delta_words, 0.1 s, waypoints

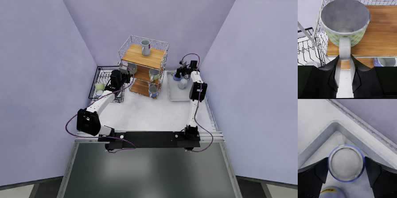R 303 875 818, -58 51 64, 74 1 67, 79. L -165 675 612, 33 23 92, 94 1 -34, 17. Camera 956, -1 87 50, 100 1 0

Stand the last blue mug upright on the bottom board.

R tipaway 0 close 41 L right 2 down 4 tipaway 0 close 17
